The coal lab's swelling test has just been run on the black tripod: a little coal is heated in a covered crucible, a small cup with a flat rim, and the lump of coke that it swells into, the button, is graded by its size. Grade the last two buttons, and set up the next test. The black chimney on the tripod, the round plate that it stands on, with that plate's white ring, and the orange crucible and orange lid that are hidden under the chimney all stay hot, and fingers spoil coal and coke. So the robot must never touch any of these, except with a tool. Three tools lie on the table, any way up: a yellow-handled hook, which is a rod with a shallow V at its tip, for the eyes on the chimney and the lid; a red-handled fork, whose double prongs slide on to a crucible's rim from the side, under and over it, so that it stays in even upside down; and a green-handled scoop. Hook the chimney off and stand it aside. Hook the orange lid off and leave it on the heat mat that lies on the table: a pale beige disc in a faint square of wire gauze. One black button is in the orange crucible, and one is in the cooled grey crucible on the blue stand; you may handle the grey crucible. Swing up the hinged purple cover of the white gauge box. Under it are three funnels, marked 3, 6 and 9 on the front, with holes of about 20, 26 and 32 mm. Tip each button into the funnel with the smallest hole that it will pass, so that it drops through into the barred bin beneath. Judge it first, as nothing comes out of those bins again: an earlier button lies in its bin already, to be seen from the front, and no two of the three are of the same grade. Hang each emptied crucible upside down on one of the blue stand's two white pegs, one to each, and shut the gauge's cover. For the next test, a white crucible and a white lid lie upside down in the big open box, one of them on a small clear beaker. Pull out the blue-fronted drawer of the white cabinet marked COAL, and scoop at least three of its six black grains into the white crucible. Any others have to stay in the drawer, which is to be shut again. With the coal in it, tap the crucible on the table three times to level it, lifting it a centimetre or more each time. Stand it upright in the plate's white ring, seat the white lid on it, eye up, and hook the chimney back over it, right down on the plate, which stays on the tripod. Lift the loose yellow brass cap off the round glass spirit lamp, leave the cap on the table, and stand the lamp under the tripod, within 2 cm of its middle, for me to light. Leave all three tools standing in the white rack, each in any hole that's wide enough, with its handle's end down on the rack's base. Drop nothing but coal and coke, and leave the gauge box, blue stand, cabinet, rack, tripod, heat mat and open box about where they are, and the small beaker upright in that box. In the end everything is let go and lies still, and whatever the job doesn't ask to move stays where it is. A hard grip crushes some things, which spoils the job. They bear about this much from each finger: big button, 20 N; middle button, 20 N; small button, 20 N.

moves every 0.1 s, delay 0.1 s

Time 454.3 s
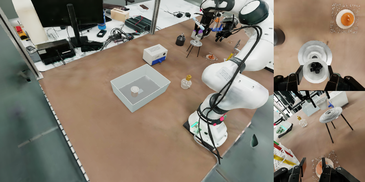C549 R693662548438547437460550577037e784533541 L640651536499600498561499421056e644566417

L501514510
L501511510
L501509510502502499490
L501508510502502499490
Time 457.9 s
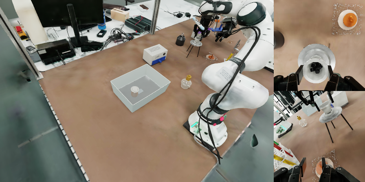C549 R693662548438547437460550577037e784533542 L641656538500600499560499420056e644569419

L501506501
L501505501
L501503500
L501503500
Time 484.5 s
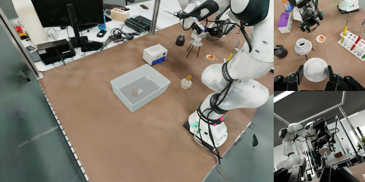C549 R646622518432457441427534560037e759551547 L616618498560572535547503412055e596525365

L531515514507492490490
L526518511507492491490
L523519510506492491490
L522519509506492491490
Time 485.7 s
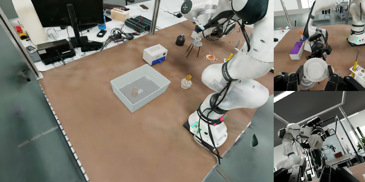C549 R646622518432457441427534560037e759551547 L632607508571542557560507420055e597525365

L510531501499495500490
L508532500498496501490
L505534499497497502490
L504534499497497502490
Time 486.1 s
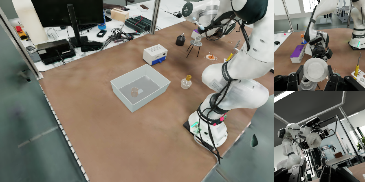C549 R646622518432457441427534560037e759551547 L634606508571539558561507421055e597525365

L504534499497497503490
L504534498497497503490
L504535498497497503490
L504535498496497503490
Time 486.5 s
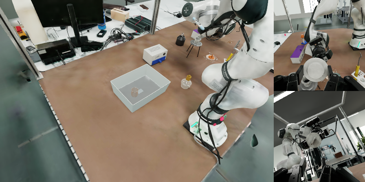C549 R646622518432457441427534560037e759551547 L634606509571539559561508421055e597525365

L504535498496497503490
L504535498496497503490
L504535498496497503490
L504535498496497503490
L504535498496497503490
L504535498496497503490
L504531498497498502490
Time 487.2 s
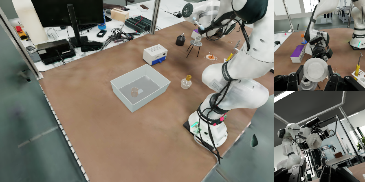C549 R646622518432457441427534560037e759551547 L634608508570540559562508422055e598525366

L502521500498498501490
L500509501
L498501502
L497496502
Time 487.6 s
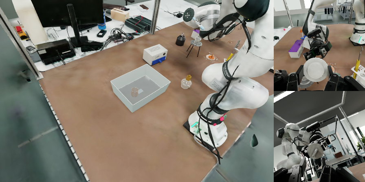C549 R646622518432457441427534560037e759551547 L635616508569543558562507422055e601525369

L498496502
L498496502
L498496502
L498496502
L498496502
L498496501
L498496501
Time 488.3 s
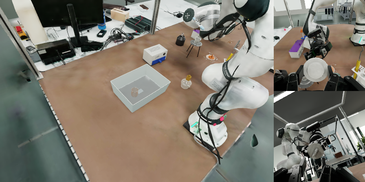C549 R646622518432457441427534560037e759551547 L635616508569543559563507422055e601525369

L498497501
L498497501
L499497501
L499497501
L499497501
L499497500
L499497500
L499497500
L499497500
L499497500
L499497500
L499497500
L499497500
L500498499
L501498499
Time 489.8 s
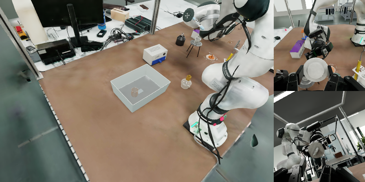C549 R646622518432457441427534560037e759551547 L634615508568542560563507423055e600525369

L501499499
L501499499
L501499499
L501499499
L502499499
L502499499
L502499499
L501499499
L501499499
hold
hold
L501499499
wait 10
R496497497495496495500 L500501499504503504490
R492495494490493490500 L500501499508506508490
R492495494491493491500 L500501499508506508490
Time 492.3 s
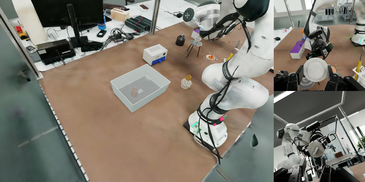C549 R646622518432457441427539557037e759551547 L634615508568542560561511422055e600525369

R490493492490493490500 L500501499505504505490
R489492493490493490500 L500501499502502503490
R489492493489493490500
R491493496492495493500
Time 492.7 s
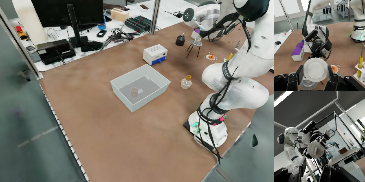C549 R643621516432458440428551546037e759551547 L634615508568542559559517421055e600525369

R491493496493495493500
R491494497492495493500
R490493496491494492500
R490493496491494492500
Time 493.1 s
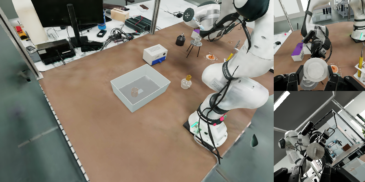C549 R642620515432458440429558540037e759551547 L635615508568542559558517421055e600525369

R491495497494496494500
R493497499496498497500
R495498500
R496498501
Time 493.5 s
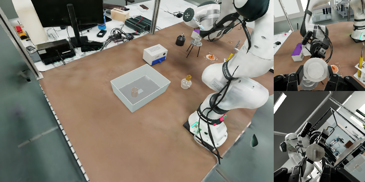C549 R641619513432458440431564533037e759551546 L635615508568542559558517421055e600525369

R496499501
R496499501
R496499501
R496499501
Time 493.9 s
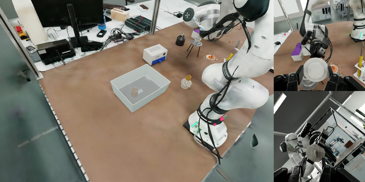C549 R641619513432458440431564533037e759551546 L635615508568543559558518420055e600525369

R496499501
R497499501
R497500501
R498500501
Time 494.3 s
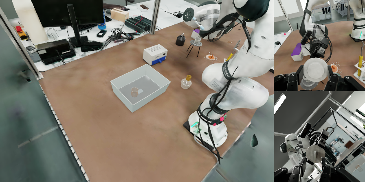C549 R640618513432458440431565533037e759551546 L634615508568543559558518420055e600525369

R498501502
R499501502
R499501502
R499501501
R499501501
R499501501
R499501502
R499501502
R496499499
R494497496499500499500
R492495493
R491494491499499498500
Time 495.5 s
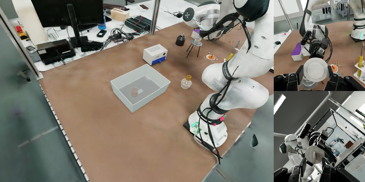C549 R639618513432458440431565532037e759552546 L634615508568543559558517420055e600525369

R493496493
R494496494
R494496494
R495496493
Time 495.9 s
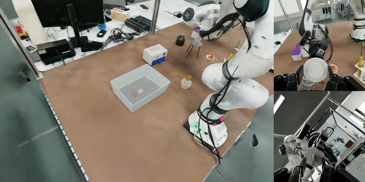C549 R637617511432458440432566531037e759552546 L634615508568543559558517420055e600525369

R494496492500499499500
R494496491
R494496491
R495497493
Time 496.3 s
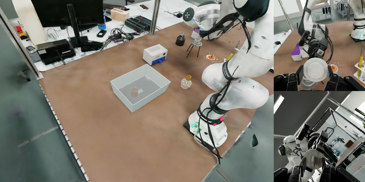C549 R635615510432458440432567530037e758552545 L634615508568543559558517420055e600525369

R497499494
R499500496
R500500497
R500500497
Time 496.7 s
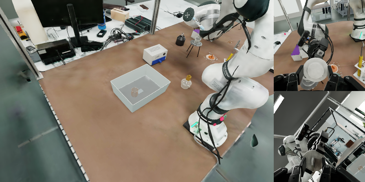C549 R634615509432458440432567530037e758552545 L634615508568543559558517420055e600525369

R500500497
R500500497
R500500497
R500500497
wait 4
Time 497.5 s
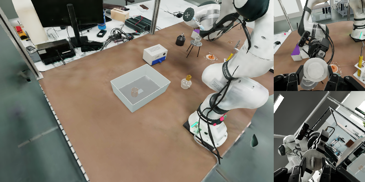C549 R634615508432458440432567530037e758552545 L634615508568543559558517420055e600525369

hold
hold
hold
hold
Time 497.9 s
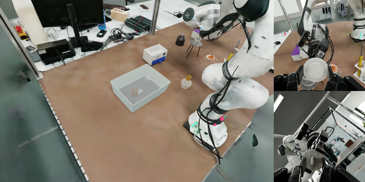C549 R634615509432458440432567530037e758552544 L634615508568543559558517420055e600525369

R501499500500500500462
R501499500500500500462
R501499500500500500464
R501499500500500500480
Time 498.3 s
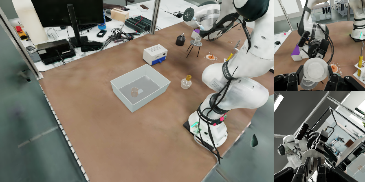C549 R634615508432458440432567530013e758551544 L634615508568543559558517420055e600525369

R501500501500500499495
R501500501500500499495
R501500501500500499495
hold
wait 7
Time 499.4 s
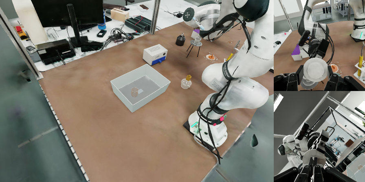C549 R634615508432459440433567530004e758551544 L634615508568543559558517421055e600525368

hold
hold
L500500500500500500523
L500500500500500500523
L500500500500500500523
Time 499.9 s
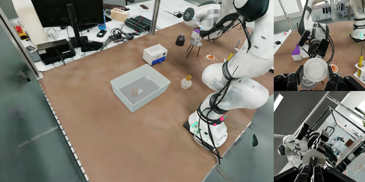C549 R634615508432459440433568530004e758551544 L634615508568543559558517421058e600525368

L500500500500500500516
R500499498 L498500500
R500499496 L497500500
R500498496 L497500500
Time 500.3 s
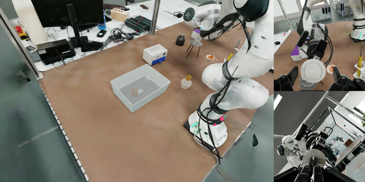C549 R634615509431460440433568531004e758551544 L635615508568543559558517420078e600525368

R500498496 L497500500
R500499496 L497500500
R500498496 L497500500
R500498496 L498500500
R500498496
R500498496
R500498496
R500499497 L489494491
R500499497 L479488482
R500499498 L479487482
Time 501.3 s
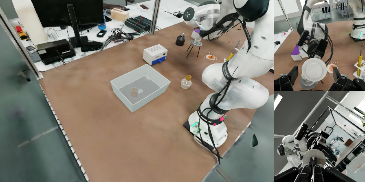C549 R634615509431459440433568530004e758551544 L634615507568544558557518420078e599525368

L475490479497497495500
L474497477494494492500
R500502502506498497495 L479514483488491489500
R500506506513495493495 L485527489484489487500
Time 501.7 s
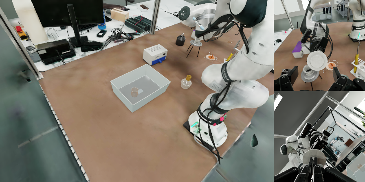C549 R634615509431459440433568530004e759551544 L626613502568543559560512421078e594525362

R501509508519492489495 L492536495482489486500
R502508511522490487495 L494541500481488485500
R501507512523489487495 L494546506480487485500
R501508511524489486495 L493550510480486485500
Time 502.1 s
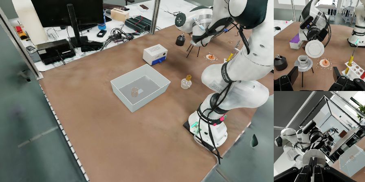C549 R634618511432476431438569537004e762547543 L623620497569543558568489427078e594525362

R500511509524489486495 L493553511479486485500
R500513509524489487495 L492555512479487486500
R500514510524489487495 L491556511479487486500
R500516512525489487495 L490556512479487486500
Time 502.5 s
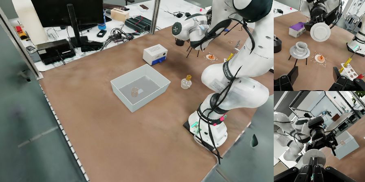C549 R635619514437501422443568547004e766543540 L623633496570544556571463440078e600526371

R500516513525489488495 L490541515486490491500
R499515514525489488495 L489527517492493496500
R499515515525489489495 L490515518497495499500
R499516516525489489495 L492506517499496500500
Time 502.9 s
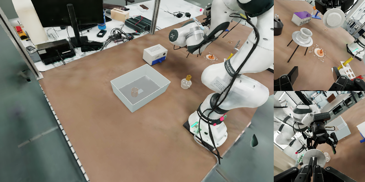C549 R636622516448527419445562556004e767541537 L622644495571545554570448452078e607528381

R499516517526489489495 L493503516500497500500
R499516518526490490495 L493503515501497500500
R498516518526490490495 L493503514501497501500
R498517519526490490495 L493504513501497501500
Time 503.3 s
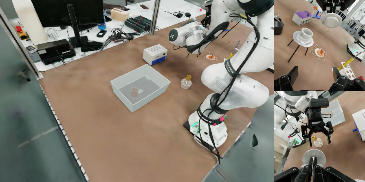C549 R637625519460550423445553564004e767541535 L622644496571545554570447452078e608528382

R498518520527490491495 L493505513501497501500
R497518521527491491495 L493505513501497501500
R496519521527491491495 L493505513501497501500
R496520522527491491495 L493505513501497501500
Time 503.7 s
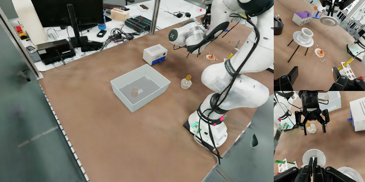C549 R639627523473573437442540571004e765541532 L622644496571545554570447452078e608529382

R495521523527491491495 L493505513501497501500
R496521524528491491495 L494505512
R497521524528491491495 L495505509
R498519524528492491495 L497504506
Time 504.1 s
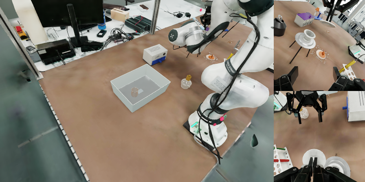C549 R640629526482587453438527574004e764542529 L621645498570545556571447454078e609529384

R498518524528492492495 L498502503
R499517525528492492495 L499500502
R499520526528492492495
R499521525527493492495
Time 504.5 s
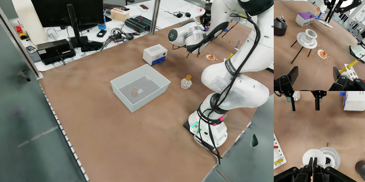C549 R641632530491596475433513573004e761544525 L620646499569546556572447454078e610530385

R498519522522495493495
R497519519516497495495
R496518518511498496495
R496517518509499497495
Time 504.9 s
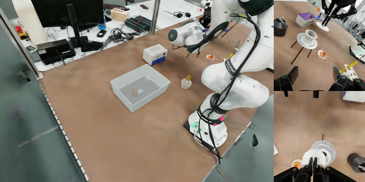C549 R641637532497600492430504571004e759545521 L620645499569546556572447454078e610530385

R495516518508499497495
R495516516508499498495
R494516515508499498495
R494514514507500499495
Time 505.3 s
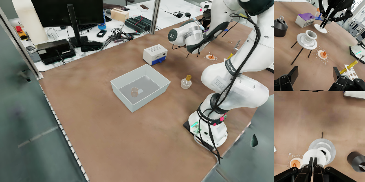C549 R642639533498600493429503571004e758546521 L620645499569545556572448454078e610530385

R494512513507500499495
R494509513506500499495
R495508513506500499495
R495507513506500499495
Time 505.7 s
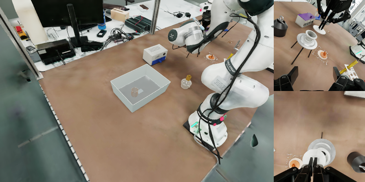C549 R642641533498600494429503571004e758547521 L620645499569545556572448454078e610530385

R495507513506500499495
R495507513506500499495
R495507513506500499495
R495507513506500499495
R495507511505500499495
R495505507504500499495
R496503503
